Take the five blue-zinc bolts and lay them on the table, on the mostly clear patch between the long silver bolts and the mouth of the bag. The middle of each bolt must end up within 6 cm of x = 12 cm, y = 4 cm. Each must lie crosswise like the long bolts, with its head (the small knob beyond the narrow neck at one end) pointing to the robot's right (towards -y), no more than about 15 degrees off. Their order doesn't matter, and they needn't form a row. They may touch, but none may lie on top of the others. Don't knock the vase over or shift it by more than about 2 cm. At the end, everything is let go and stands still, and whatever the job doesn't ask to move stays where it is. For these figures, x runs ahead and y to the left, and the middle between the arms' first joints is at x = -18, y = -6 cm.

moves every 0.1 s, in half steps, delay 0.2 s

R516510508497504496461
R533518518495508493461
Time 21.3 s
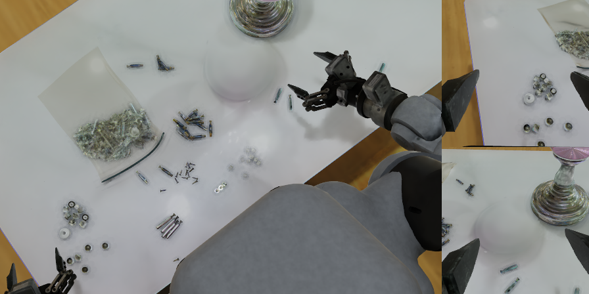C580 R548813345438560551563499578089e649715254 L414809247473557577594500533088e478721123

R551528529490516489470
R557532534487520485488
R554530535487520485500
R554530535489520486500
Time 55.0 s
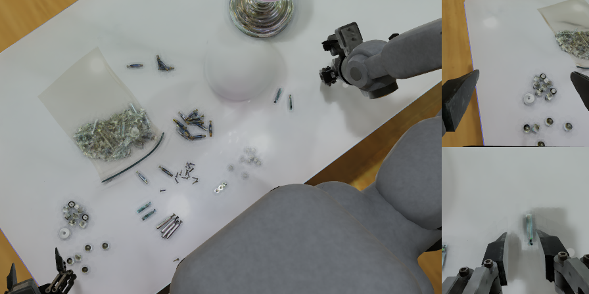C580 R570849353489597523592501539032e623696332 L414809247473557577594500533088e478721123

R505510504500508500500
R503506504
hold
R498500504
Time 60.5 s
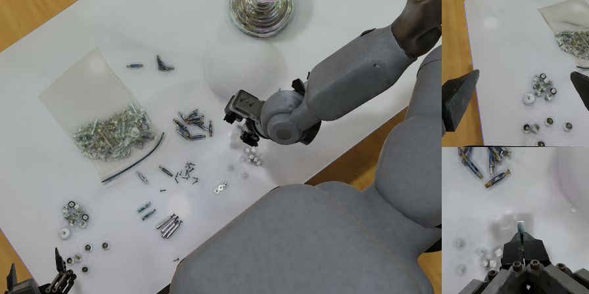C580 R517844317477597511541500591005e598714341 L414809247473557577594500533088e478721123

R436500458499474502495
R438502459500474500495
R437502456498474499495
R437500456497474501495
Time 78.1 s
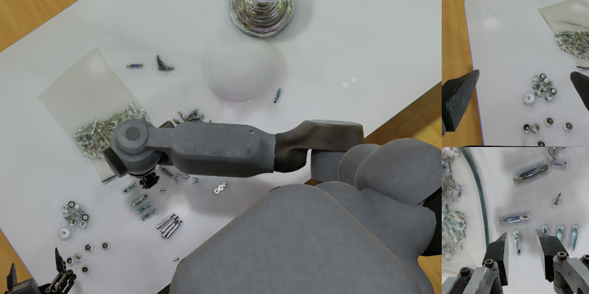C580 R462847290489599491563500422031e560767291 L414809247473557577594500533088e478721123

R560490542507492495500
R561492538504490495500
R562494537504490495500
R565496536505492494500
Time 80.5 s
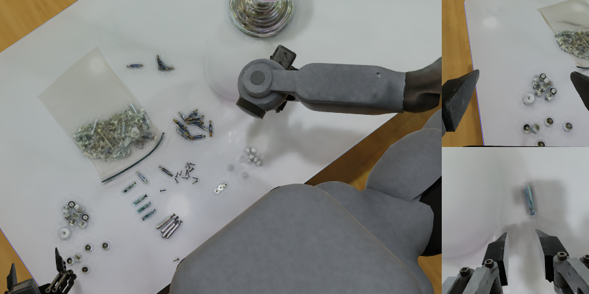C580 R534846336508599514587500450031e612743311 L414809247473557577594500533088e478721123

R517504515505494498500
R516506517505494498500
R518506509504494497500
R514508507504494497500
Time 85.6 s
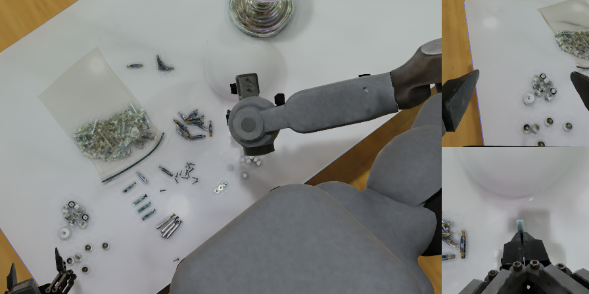C580 R519844326496597526598499519005e606741319 L414809247473557577594500533088e478721123

R444500460499458502496
R445500462499460502496
R446502461497460501496
R447502463499460502495
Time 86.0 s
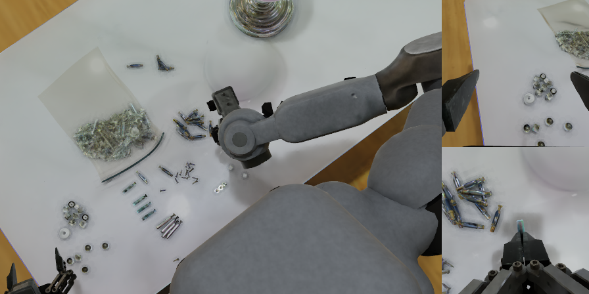C580 R508844319489597523589499547005e600742321 L414809247473557577594500533088e478721123

R448504464500460500495
R448504460500460500496
R447502463499460502496
R449502462498460499496
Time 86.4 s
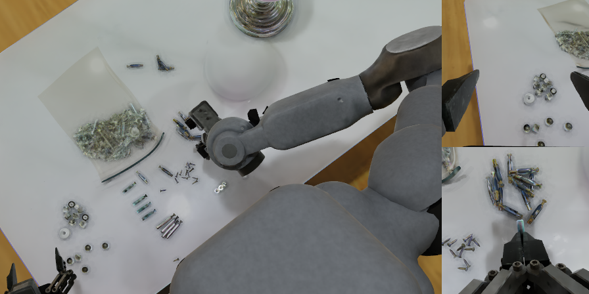C580 R497844311482597519571499570005e594743323 L414809247473557577594500533088e478721123

R450502465498460499496
R445502462499460502496
R448504464500460500495e434478537
R450504461498460499496e425470541
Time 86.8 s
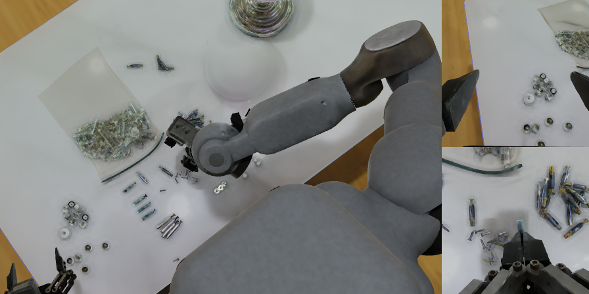C580 R487844304478597513548500588005e585743326 L414809247473557577594500533088e478721123

R450502469501458498496
R452504470503458499496
R450506465500460500496
R453506464498460499495e414460527
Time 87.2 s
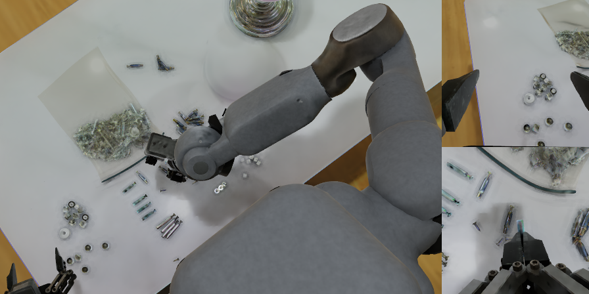C580 R477844296475597506521500598005e572739332 L414809247473557577594500533088e478721123

R451508468500460500496e399446529
R450508476503458499495
R455514474503458499496
R458516473503460499496
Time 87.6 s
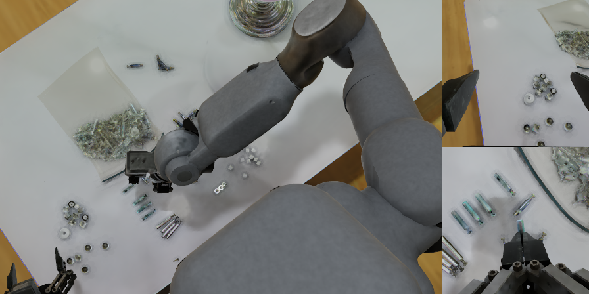C580 R466845288474596497492501600005e556733336 L414809247473557577594500533088e478721123

R476514484501476498496e426458502
R482514491501476498495e427450500
R481518493504466497495
R486512498504478497496
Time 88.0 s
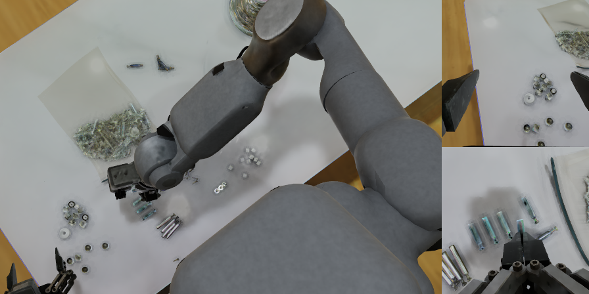C580 R459847283475596491469501595005e540726336 L414809247473557577594500533088e478721123

R488514497501478498496
R493518492500470500496e443462488
R494514499501478498496e450466489
R499516506504486497496
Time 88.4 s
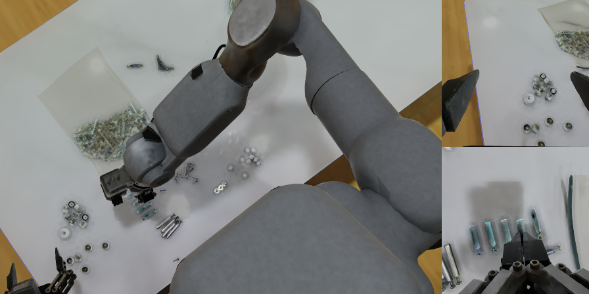C580 R456850280477596487451500587005e531720335 L414809247473557577594500533088e478721123

R498518504501490498496
R502518496498492499496
R503518499
R504518500
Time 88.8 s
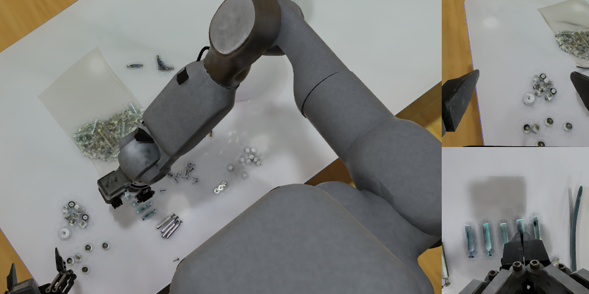C580 R454852280479597485442500581005e524717333 L414809247473557577594500533088e478721123

R507516495
R507512495499500497514
R505508494499500497513
R504504495499500497510
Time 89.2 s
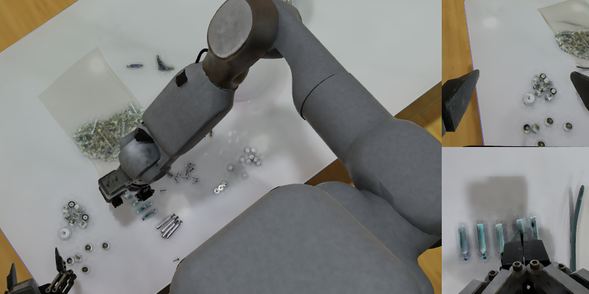C580 R454855281479597485441499581006e523718332 L414809247473557577594500533088e478721123

R506504496
R506504496
R506504496
R504504495
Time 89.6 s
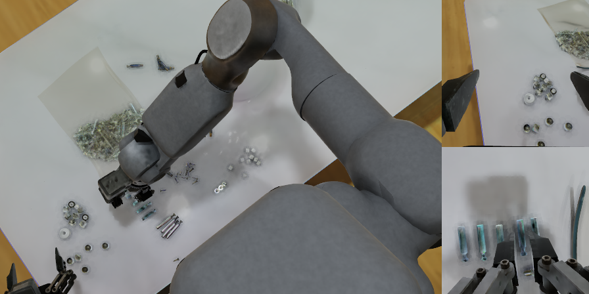C580 R454855281479597486441499581016e523718332 L414809247473557577594500533088e478721123

R504502497
hold
hold
hold
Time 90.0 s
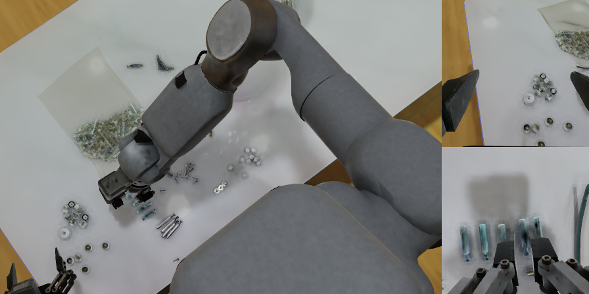C580 R455855280480597485441500581016e523718332 L414809247473557577594500533088e478721123

R502484501
R500468500
R498436504497498505540
R497414510497500512540
R510408520497500512540
R519410520496500509540
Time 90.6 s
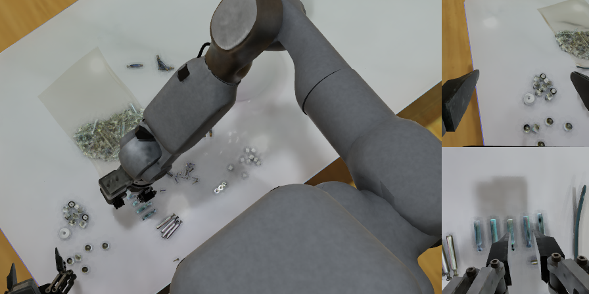C580 R456848280479596483441501581035e526713335 L414809247473557577594500533088e478721123

R510444516497500505532
R496478509500500504520
R495494502501500503508
R496496500
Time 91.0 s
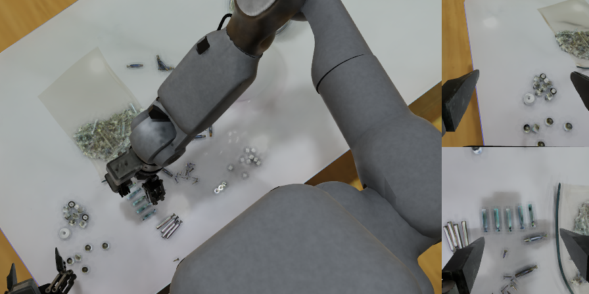C580 R459835283475595481441501581083e533705342 L414809247473557577594500533088e478721123

R495496502
R495496502
R496496503
R496498503
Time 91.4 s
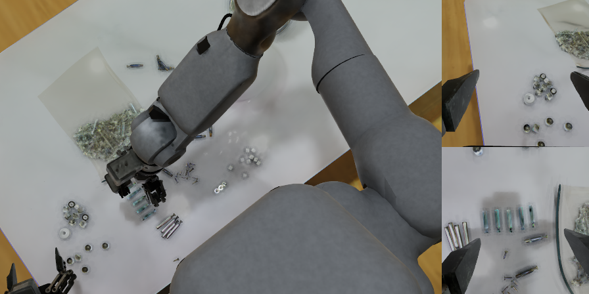C580 R459835283475595481441500581087e534704343 L414809247473557577594500533088e478721123

hold
hold
hold
hold
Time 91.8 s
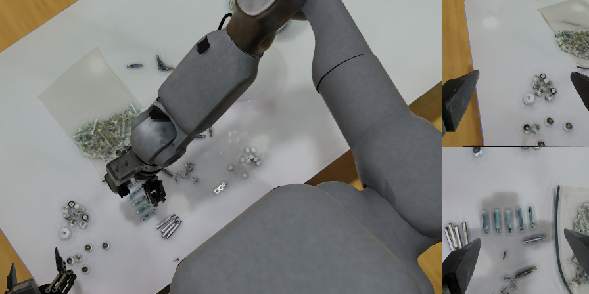C580 R459834283474595481441500581087e534704343 L414809247473557577594500533088e478721123

hold
hold
hold
hold
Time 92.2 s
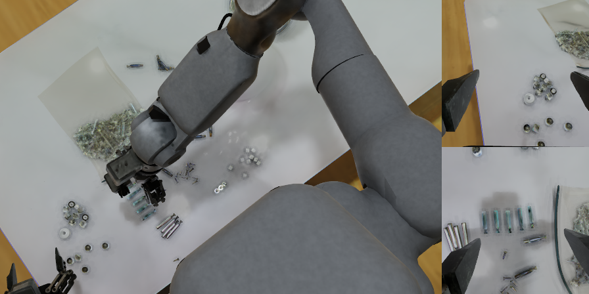C580 R459834283474595481441500581087e534704343 L414809247473557577594500533088e478721123

hold
hold
hold
hold
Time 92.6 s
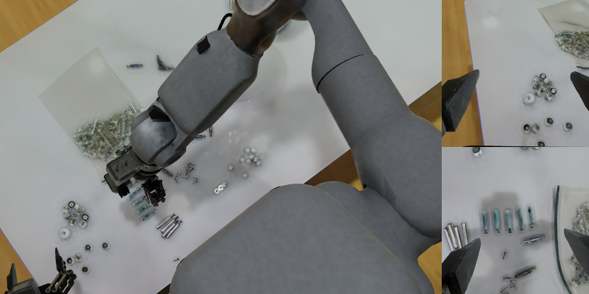C580 R459834283474595481441500581087e534704343 L414809247473557577594500533088e478721123

done
